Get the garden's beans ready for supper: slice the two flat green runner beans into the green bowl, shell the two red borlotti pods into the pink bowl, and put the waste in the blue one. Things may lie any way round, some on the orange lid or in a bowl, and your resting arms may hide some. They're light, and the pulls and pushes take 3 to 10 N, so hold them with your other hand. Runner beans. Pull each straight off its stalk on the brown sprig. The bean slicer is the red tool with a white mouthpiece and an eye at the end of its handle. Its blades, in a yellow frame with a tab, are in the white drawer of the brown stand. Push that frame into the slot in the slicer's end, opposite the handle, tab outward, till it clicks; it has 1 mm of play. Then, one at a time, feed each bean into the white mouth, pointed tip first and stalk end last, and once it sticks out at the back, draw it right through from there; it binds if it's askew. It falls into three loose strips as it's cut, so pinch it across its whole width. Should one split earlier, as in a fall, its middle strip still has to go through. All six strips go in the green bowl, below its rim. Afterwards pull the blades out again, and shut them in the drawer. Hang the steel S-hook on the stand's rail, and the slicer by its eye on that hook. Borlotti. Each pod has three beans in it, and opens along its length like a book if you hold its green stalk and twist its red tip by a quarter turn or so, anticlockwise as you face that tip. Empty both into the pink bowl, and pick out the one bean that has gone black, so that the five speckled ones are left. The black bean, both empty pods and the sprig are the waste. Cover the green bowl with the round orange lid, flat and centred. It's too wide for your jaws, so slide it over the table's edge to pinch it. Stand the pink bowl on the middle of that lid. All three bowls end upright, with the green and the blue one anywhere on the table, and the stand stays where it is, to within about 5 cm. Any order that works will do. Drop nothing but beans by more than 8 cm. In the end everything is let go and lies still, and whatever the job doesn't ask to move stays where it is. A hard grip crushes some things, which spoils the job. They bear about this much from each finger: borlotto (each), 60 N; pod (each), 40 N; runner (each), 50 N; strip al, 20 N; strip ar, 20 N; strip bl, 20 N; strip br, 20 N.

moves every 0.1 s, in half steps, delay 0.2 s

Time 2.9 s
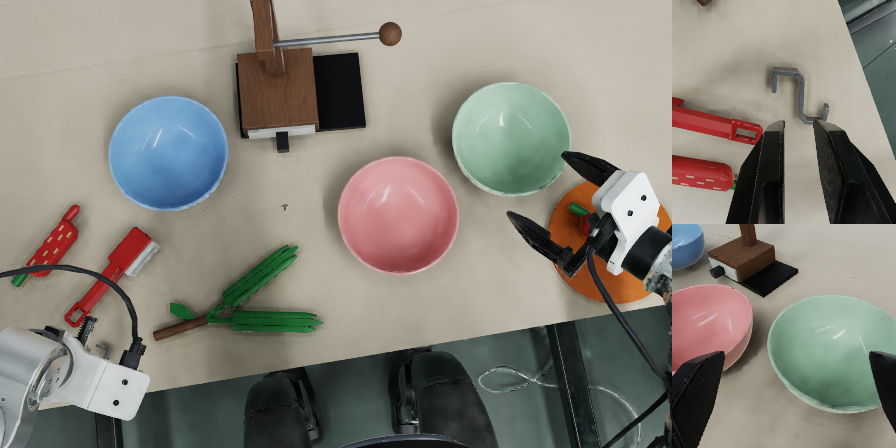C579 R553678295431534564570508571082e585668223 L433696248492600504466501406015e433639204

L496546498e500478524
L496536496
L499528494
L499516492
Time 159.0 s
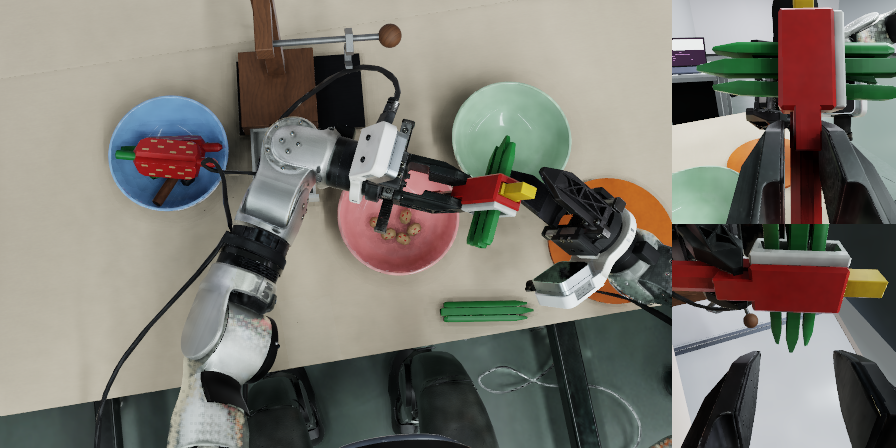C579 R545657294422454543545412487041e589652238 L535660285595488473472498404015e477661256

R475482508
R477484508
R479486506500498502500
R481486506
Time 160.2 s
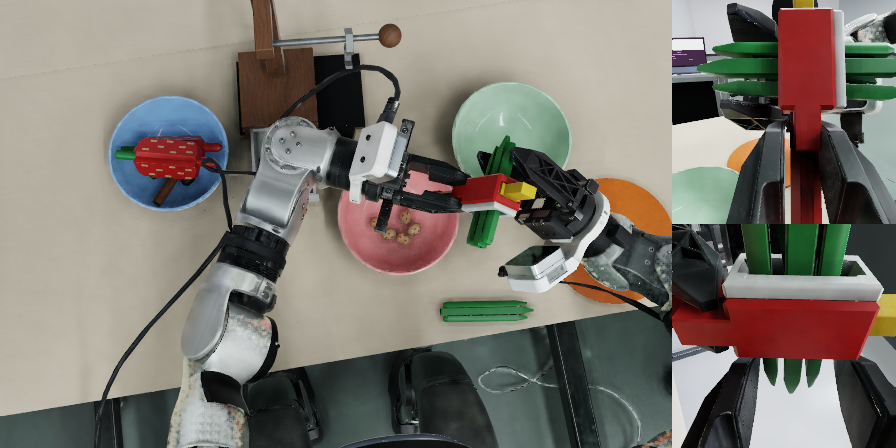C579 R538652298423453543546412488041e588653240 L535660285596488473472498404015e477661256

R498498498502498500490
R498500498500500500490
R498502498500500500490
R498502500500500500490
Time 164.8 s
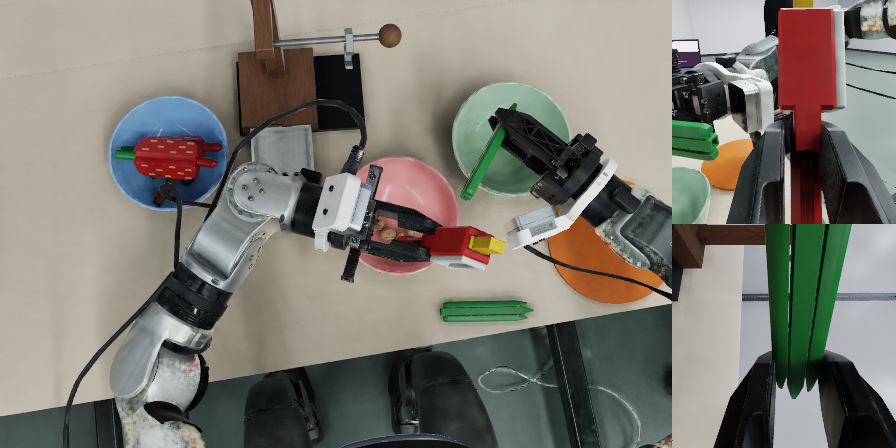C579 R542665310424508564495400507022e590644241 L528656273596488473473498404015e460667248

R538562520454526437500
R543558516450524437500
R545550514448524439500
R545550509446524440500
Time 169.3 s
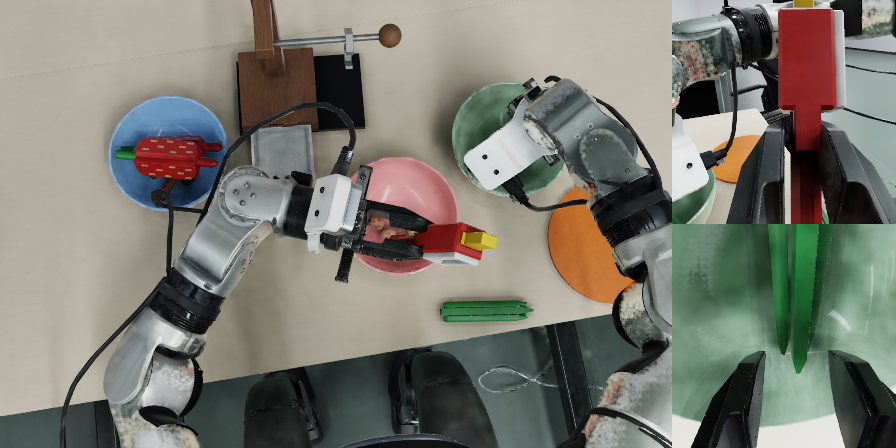C579 R560693317505596527441481578035e573643261 L521658276599490486486497401015e455667243

R452448433503532551500 L392478532512440497490
R439464422504538561500 L388480533512438497490
R436468415504542565500 L386482533512438499490
R434466415506544565500 L384482533512438501490
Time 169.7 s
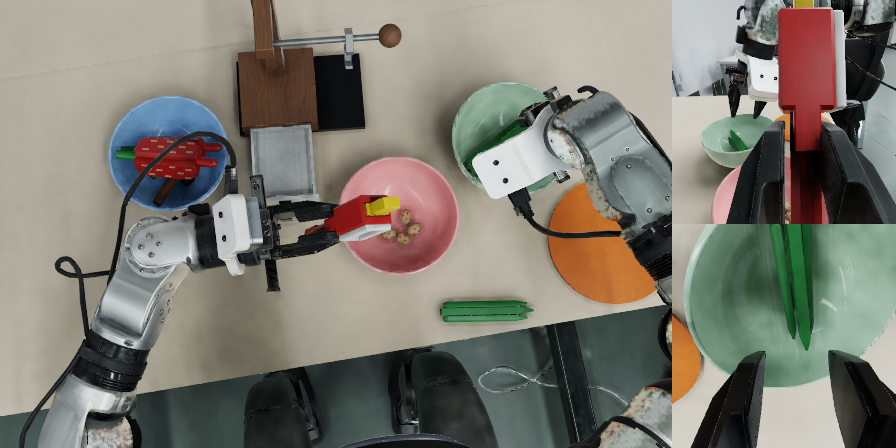C579 R555685307488595530461468586035e581640254 L502658281597491523523500403015e443667229

R433474403496544556500 L382482533514438503490
R435484389489542547500 L380484532512436505490
R440508379472530519500 L378486532511436507490
R452528375456516494500 L378486530511436509490e495494453
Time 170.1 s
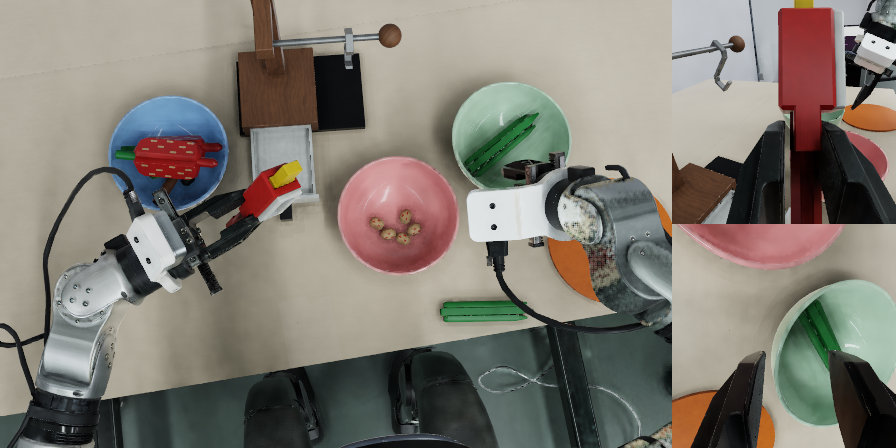C579 R545683290466587535499463593035e587641247 L483659287582492557557504418015e438664217

R464548378444502472500 L377488528509436511490e500498460
R483570372434498459500 L373494528507434513490
R499552413453500467500 L414498518505456511490
R514534443468502479500 L455498510503478506490
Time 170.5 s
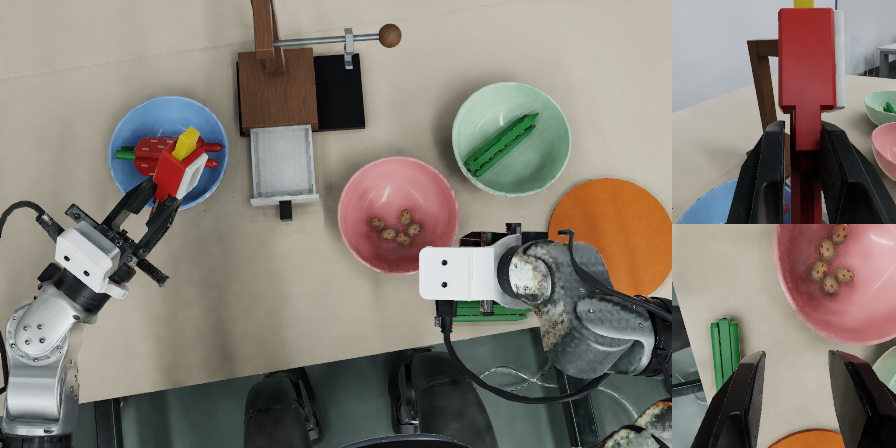C579 R534687271473595514500485599035e582643253 L463658292555493583583509445015e437663210

R513516475485504492500 L486498503502492504490
R501506490 L492500501
R498502496 L494500499
L494502499
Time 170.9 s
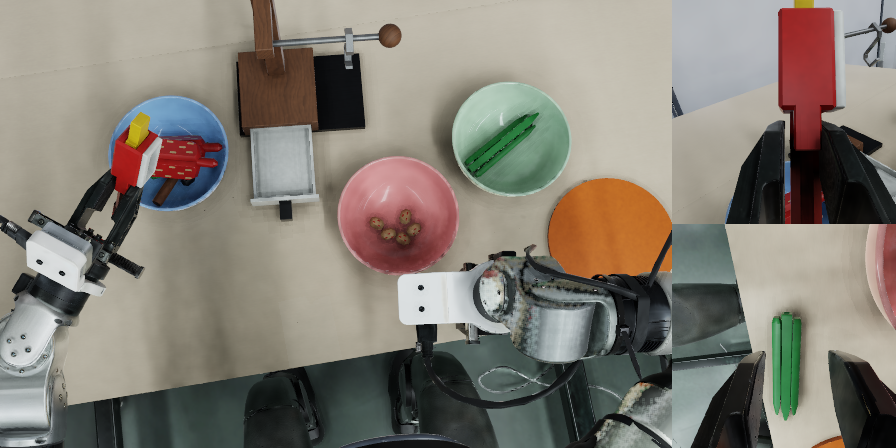C579 R536691264482598501500499600035e577641258 L458657294547492588588511453015e437663208

L496504500
hold
hold
hold
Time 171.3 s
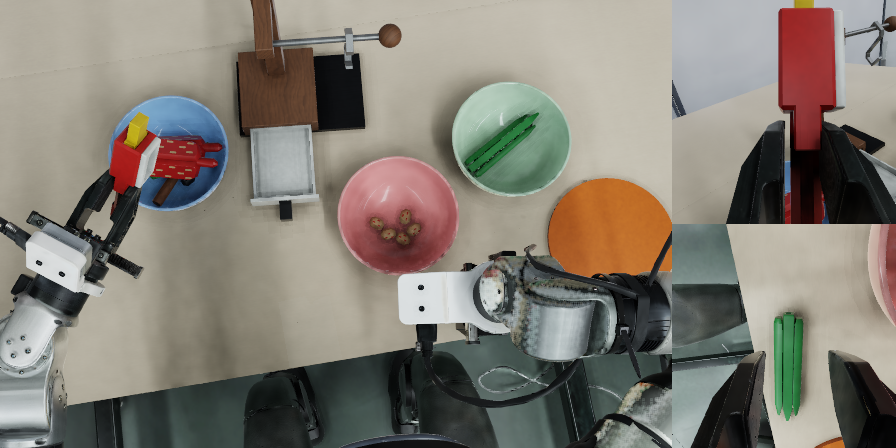C579 R536691264482598501501499600035e577641258 L457658294547493588588512454015e437663208

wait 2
R500514500
R502530500500498500500
R502540502
R502542504
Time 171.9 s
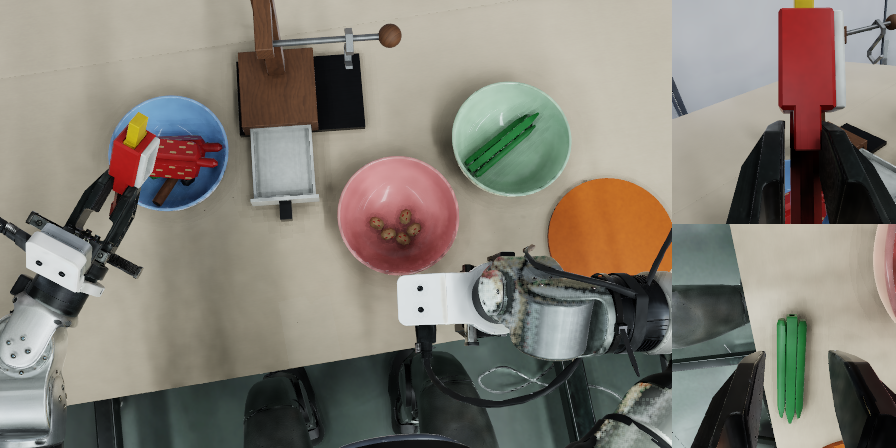C579 R536693263482598499500501600035e577642258 L457658294547493588588512454015e437663208

R502542504e500500498
R500540504504498498500e500498500
R502532498
R502524498
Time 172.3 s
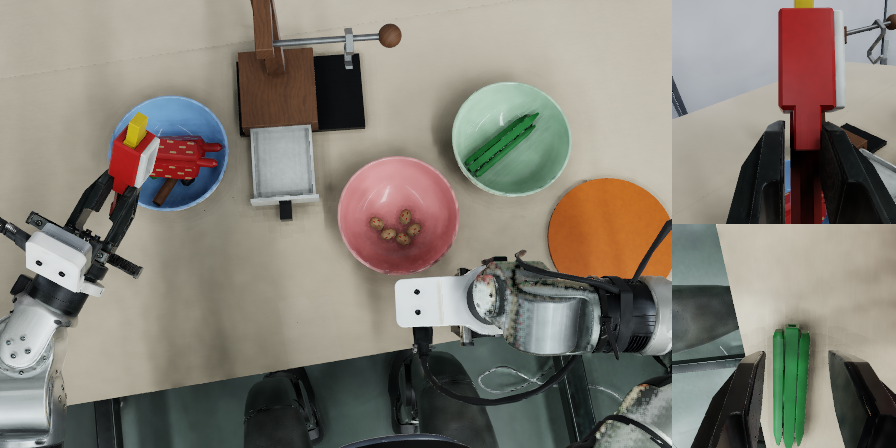C579 R536701264482598501499499600035e578644257 L457658294547493588588512454015e437663208

R500512498
R500504502
R500502502502498500495
R500502502502498500495
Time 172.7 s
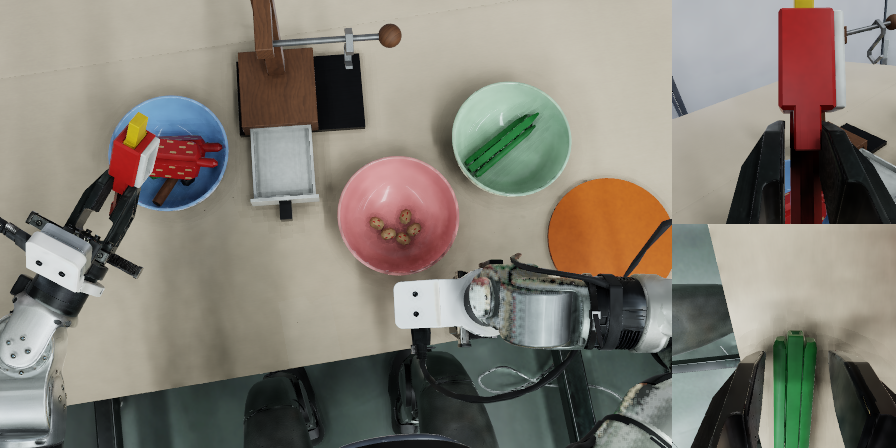C579 R536703264482598500500500600035e577644257 L457658294547493588588512454015e437663208

R500502504502498500490
R502502504502500500490
R502502504502500500490
R504502504504500500490
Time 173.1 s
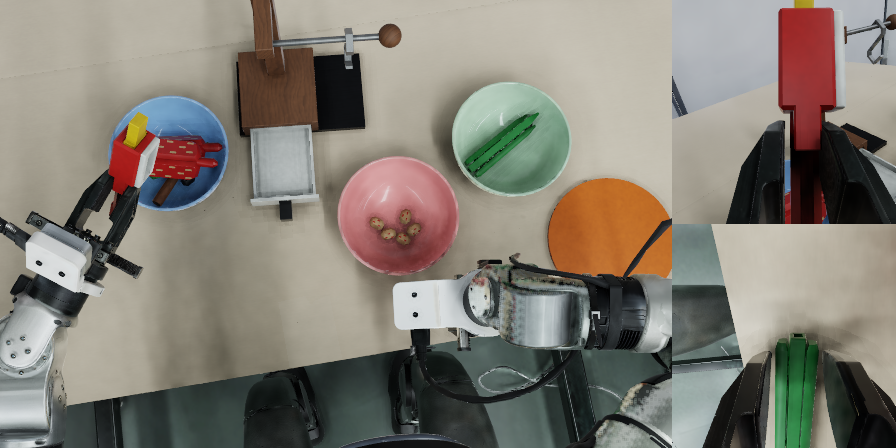C579 R536703263482598499499501600024e577644257 L457658294547493588588512454015e437663208

R504502504504500498490
R504502504504500498490
R504502504502500498495
R504502504502500498495
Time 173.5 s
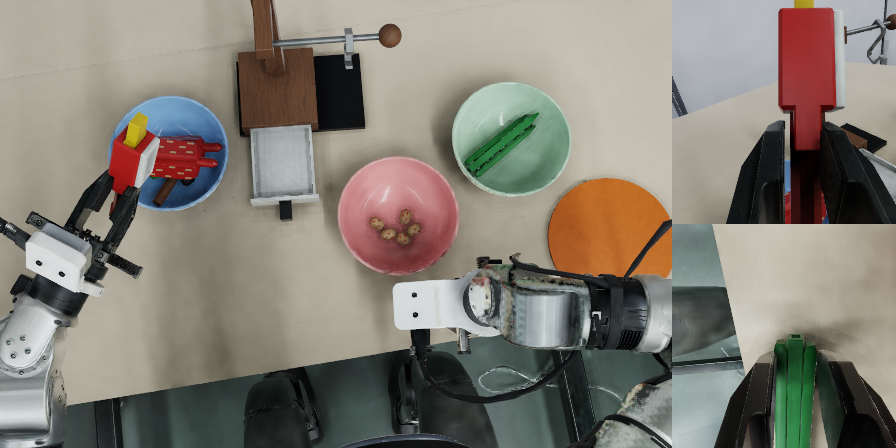C579 R536703263481598499499501600022e578644257 L457658294547493588588512454015e437663208

R504482504502500498495
R504462504502500498505
R502444502
R498440496
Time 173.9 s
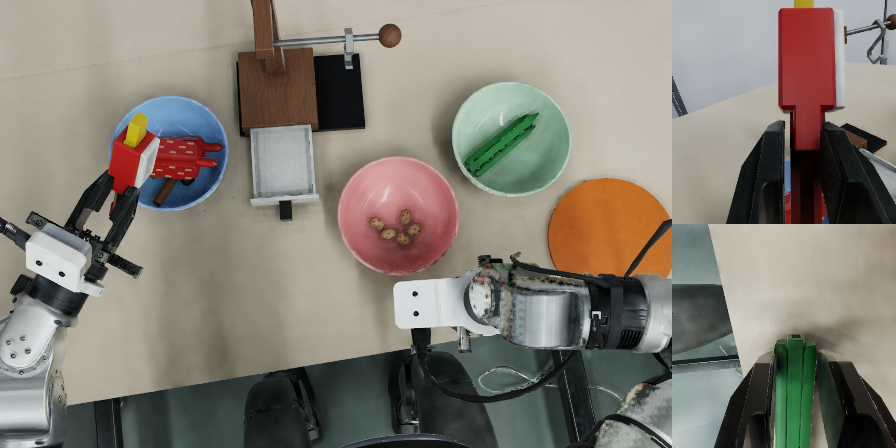C579 R537701265483598501499499600022e578642257 L457658294547493588588512454015e437663208

R500460496e502460500
R500480496e500470500
R501496494
R501502492
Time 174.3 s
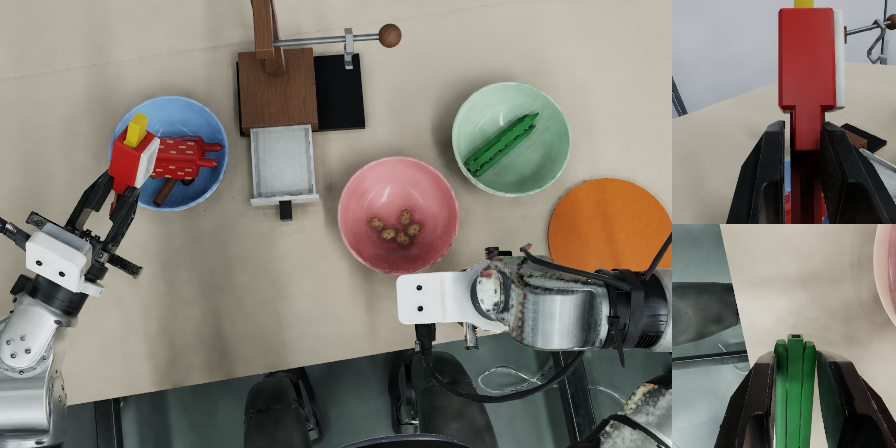C579 R536693265482598502498498600022e578638258 L457658294547493588588512454015e437663208

hold
hold
hold
hold
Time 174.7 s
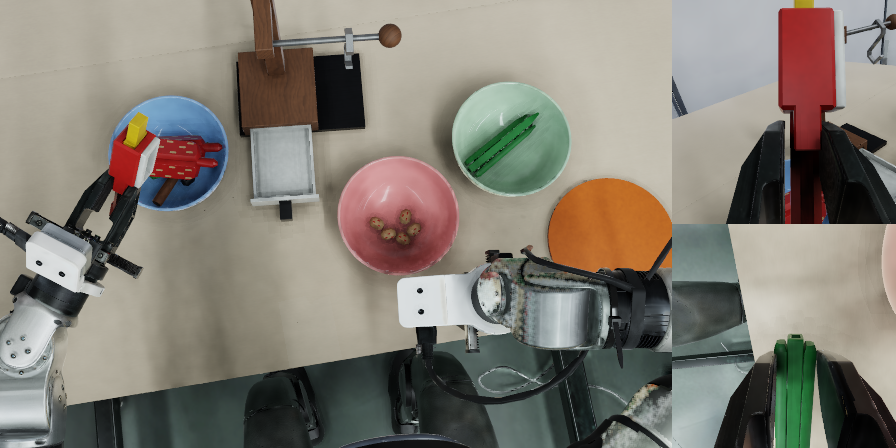C579 R536694264482598500498500600022e578636257 L457658294547493588588512454015e437663208

R490488503514498523500 L534488499500518504490
R481480508527496549500 L570478499501534508490
R473472513540494566500 L599470498499546510490
R454464514547488573500 L605474494497548510490
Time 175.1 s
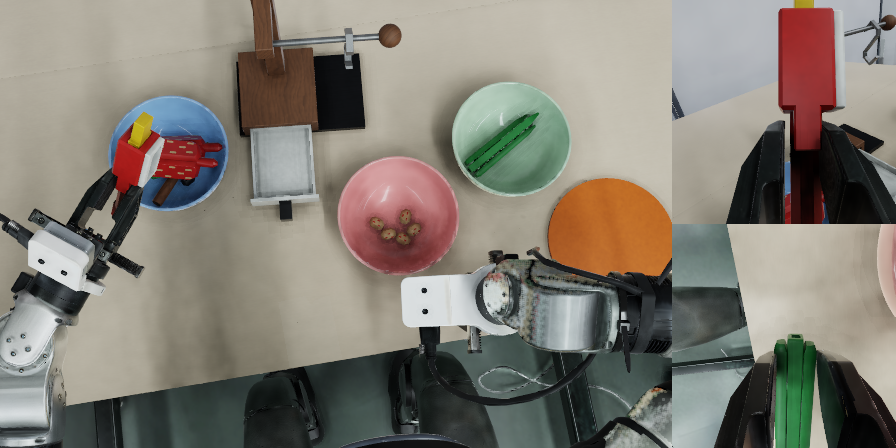C579 R538693264472596506502495600022e582634251 L462656294554494584583516447015e437662210

R448456513551484573500 L605478492495550510490
R451452509551482573500 L603484492495550508490
R456450502553480570500 L603492492491550505490
R466450497554482564500 L603500492490550503490
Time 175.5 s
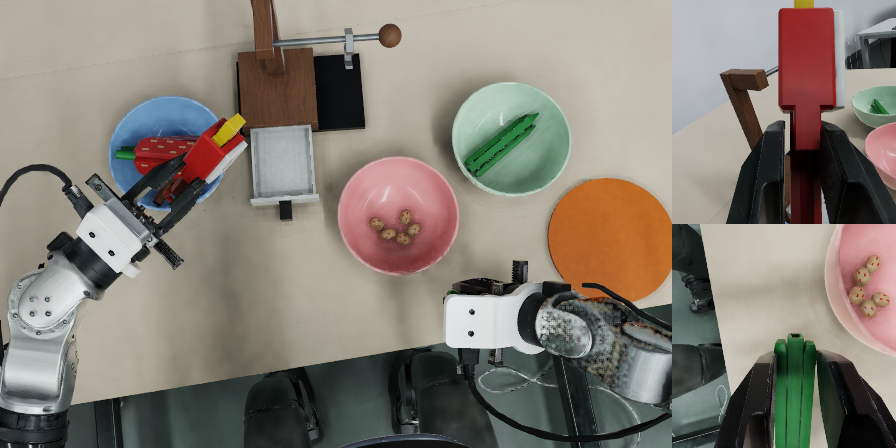C579 R532689266437573527506470595022e591629235 L480650293577498564563522425015e437660220

R473448487559482556500 L605514492488550501490
R480450480561484552500 L603522492488550501490
R485448470564482547500 L601532490486550499490
R489448465564482541500 L601536490484548496490
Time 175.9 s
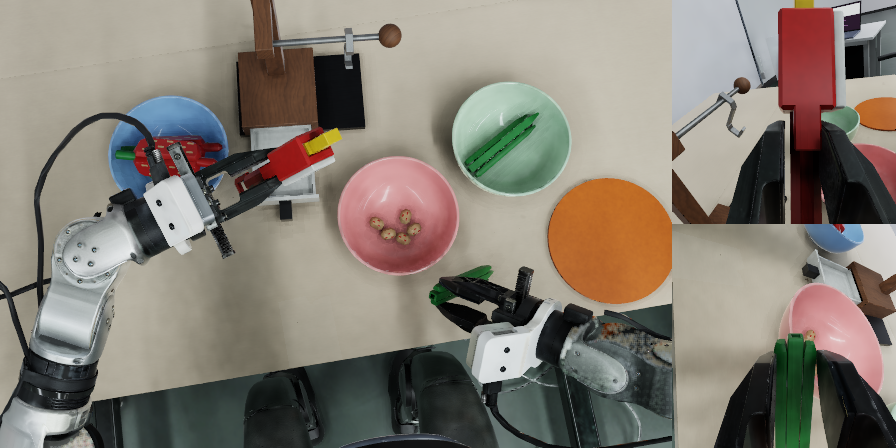C579 R528680267415534540514440579022e592629232 L498649291593499538537519409015e441661232

R494448463567484533500 L600540488482548494490
R494448461569484531500 L598540488484548494490
R496448461571486529500 L596540487487548493490
R496446463573486529500 L598540488487548493490
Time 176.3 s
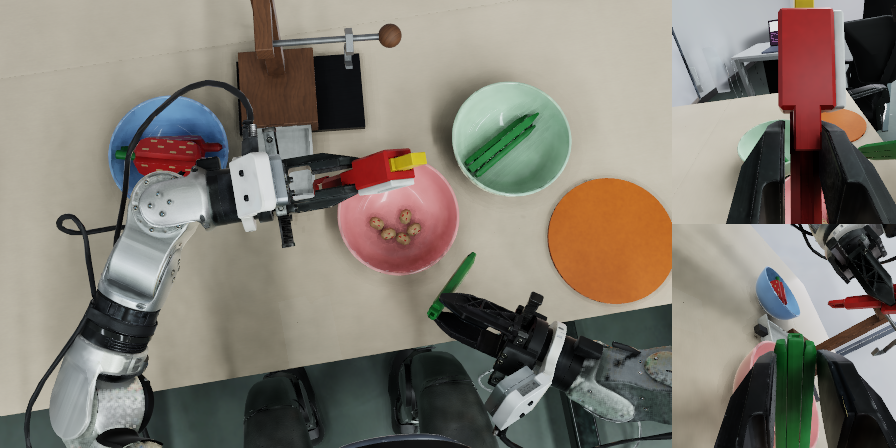C579 R526671263408497538524417551022e592634233 L515654289599497510510509401015e452664244

R496448461571488529500 L596540487487548493490
R496448463571488529500 L596540487487548493490
R499450470569488529500 L561530490492530497490
R502450478568488527500e500534496 L525520494496512502490
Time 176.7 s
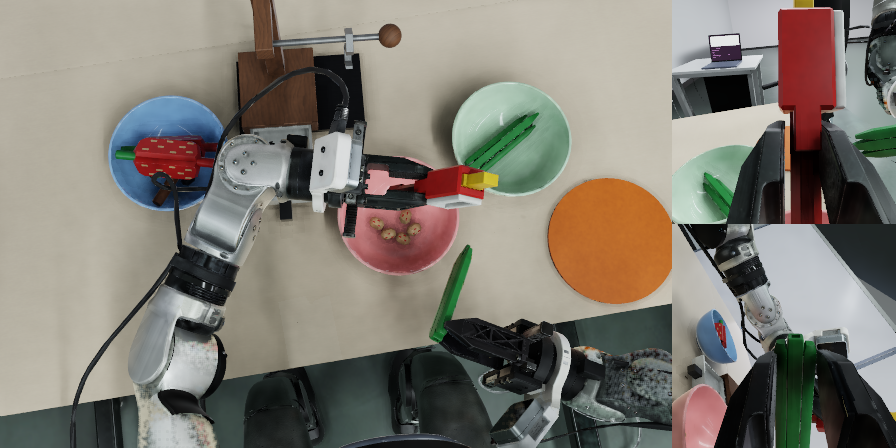C579 R525661258409467523537408514022e593639233 L531660287598489481481502402015e467665252

R508468505545494516500e500526498 L503506494
R511484529523498508500 L509496493502506502490
R509494527508498503500 L509496493502506500490
R505498513 L509496493502506500490
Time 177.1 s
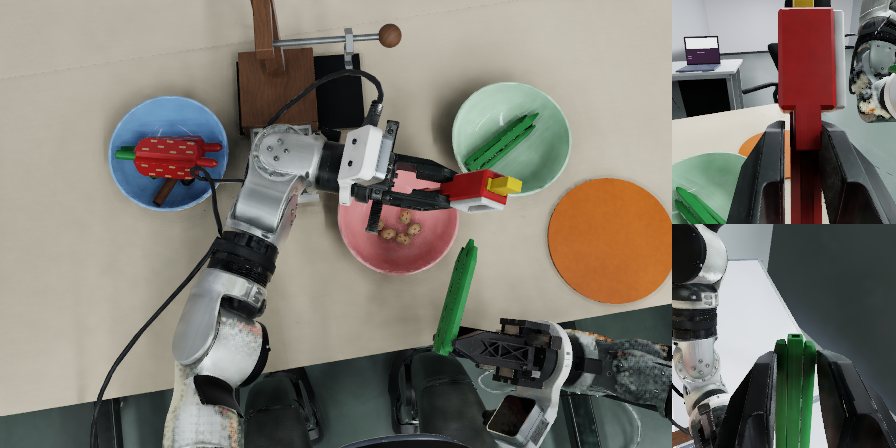C579 R526655258412452506547412488022e592643233 L533663287597488479478499402015e475663255

L509494493
L507494495
L504496496
L502496498
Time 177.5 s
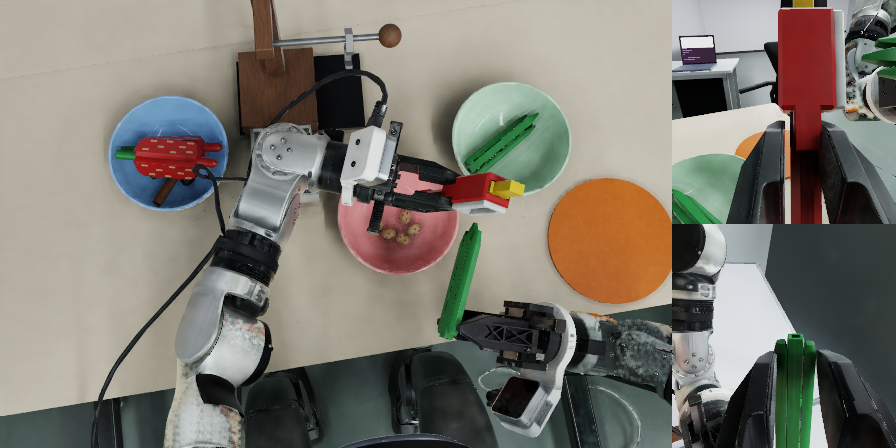C579 R526655260412452505547413488022e592644234 L534663286597489477476500403015e476663255

hold
hold
hold
hold
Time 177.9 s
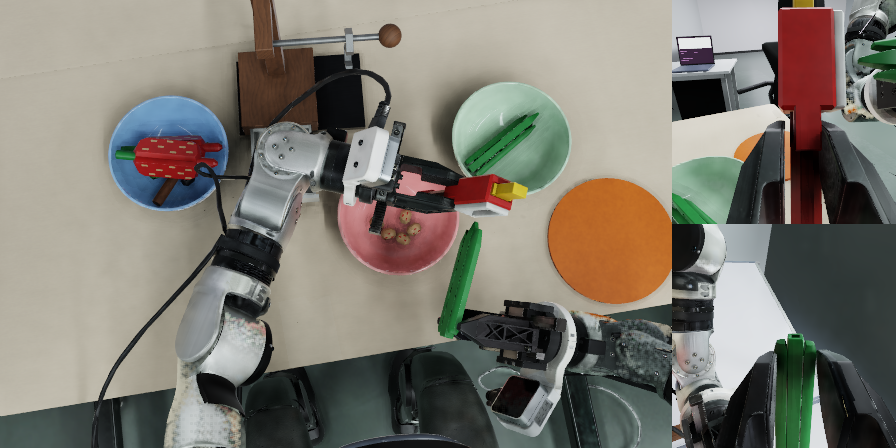C579 R526655260413452506547413488022e592644234 L534662286596489476476500403015e476662256

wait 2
R504504502
R509506507502496498500
R511508515
R508506517503498494500
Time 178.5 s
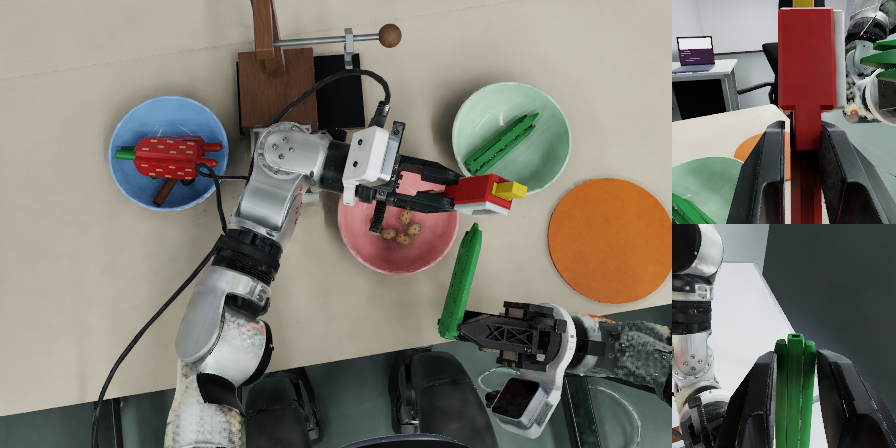C579 R527655260413451506549413489022e592644235 L534662286596489476476500403015e476662256

R506504517
R506502517
R506500519
R506500521
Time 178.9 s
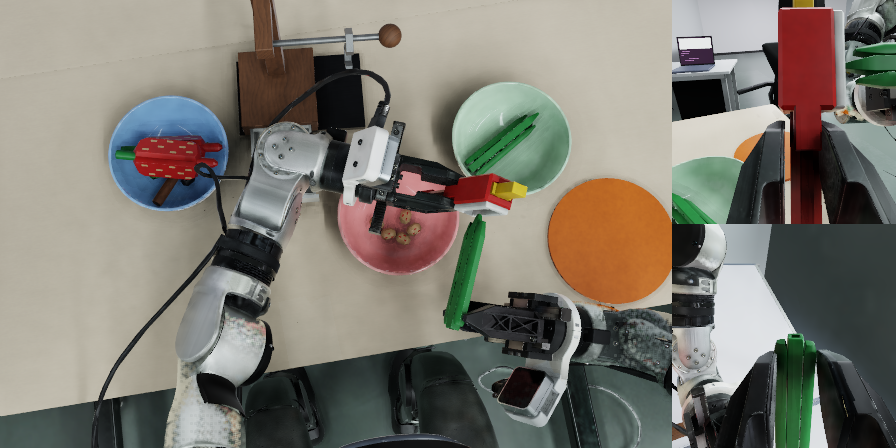C579 R528656262412452504547412489022e592644236 L534662286596489476476500403015e476662256

R504500517
R503500510
R502500504
R502498504e500506496
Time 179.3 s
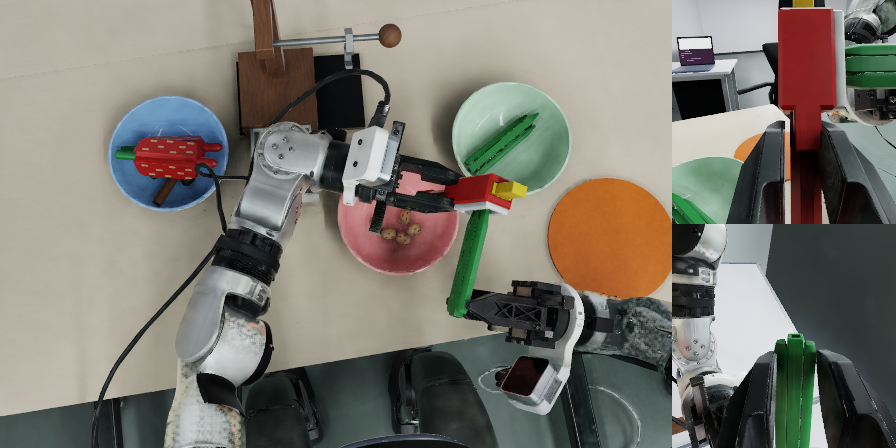C579 R529656264412452504547412490022e591645236 L534662286596489476476500403015e476662256

R502498504
R502500504
hold
hold
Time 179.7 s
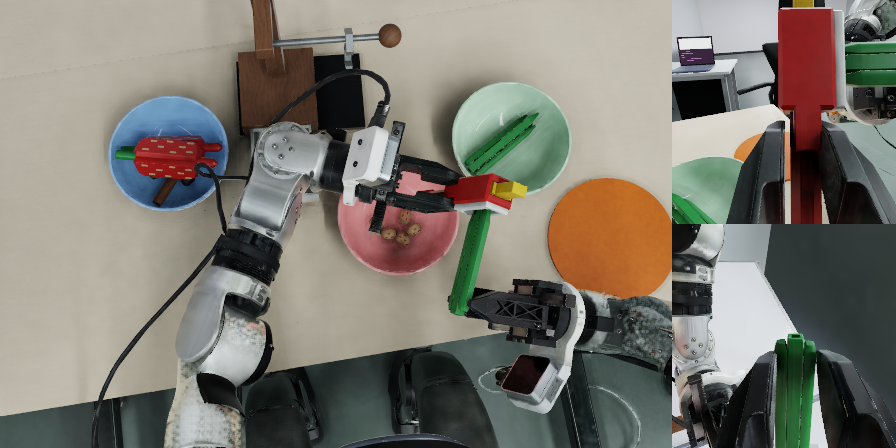C579 R529655265413452505548413489022e591645236 L534662286596489476476500403015e476662256

hold
hold
hold
hold
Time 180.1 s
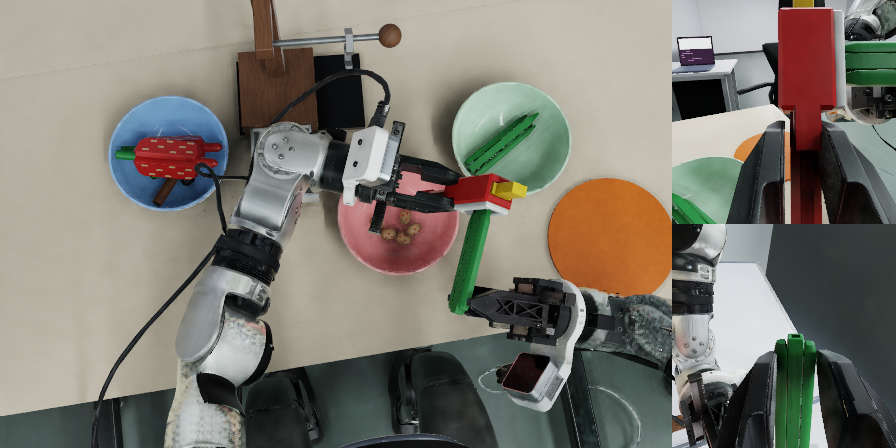C579 R529656265412452504547412489022e591645236 L534662286596489476476500403015e476662256

hold
R500500504
R501500508500498500500
R503500512
R503498514
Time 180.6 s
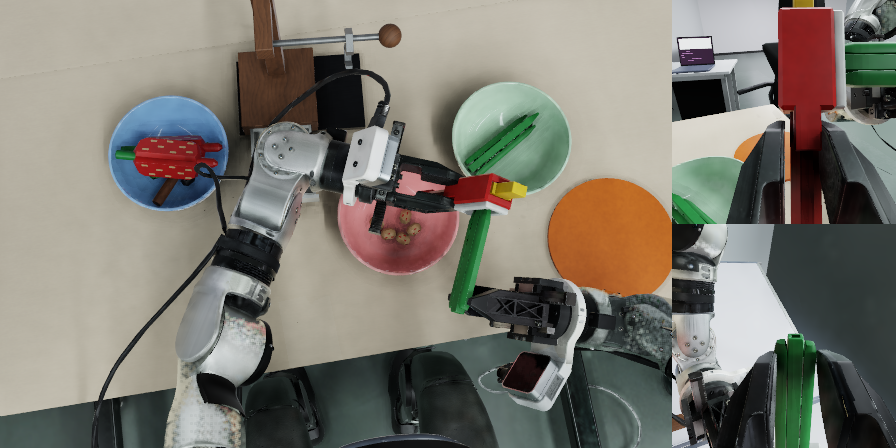C579 R529656265412453504546412489022e591645236 L534662286596489476476500403015e476662256

R505496513
R505496513
R501498510
R499502508
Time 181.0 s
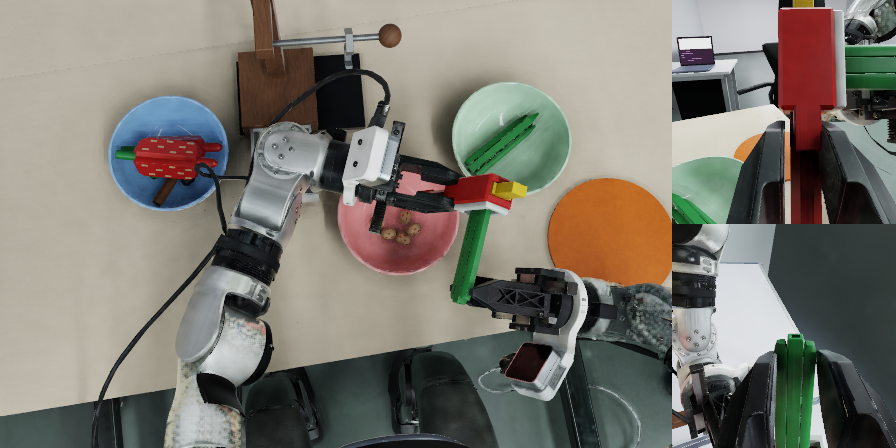C579 R530656268412453504546412489022e591646237 L534662286596489476476500403015e476662256

R497504506
R496506504
R497502506e498516496
R501500506e498512496
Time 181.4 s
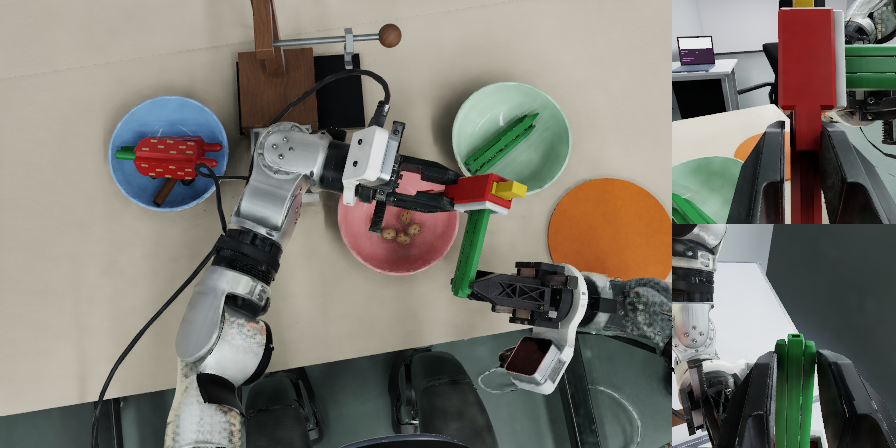C579 R530656269412452504547413489022e590647238 L534662286596489476476500403015e476662256

R503498508
R503496510
R501498508
R502498504
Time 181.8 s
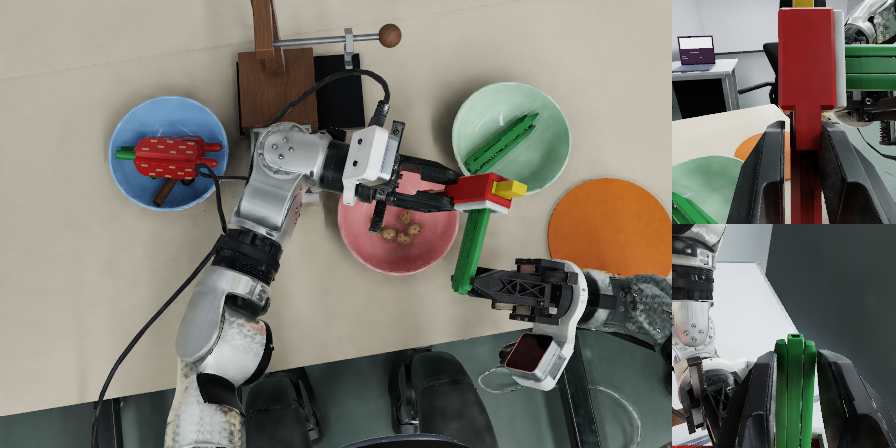C579 R530656270412452504547412489022e590649237 L534662286597489476476499403015e476662256

hold
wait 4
R501496514498502500500
R503496526496504502500
R507496535496504502500
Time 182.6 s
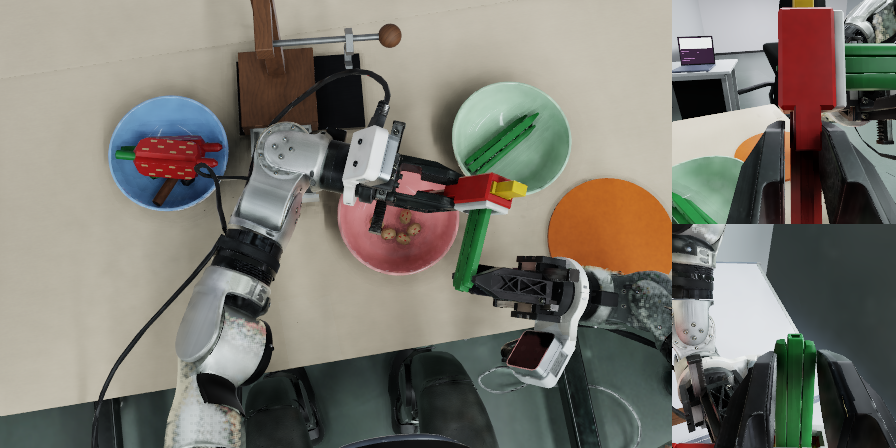C579 R530656270412453503547412490022e590649238 L534662286596489476476500403015e476662256

R509500533
R509500529
R508502523 L501502492
R508502521 L501500492
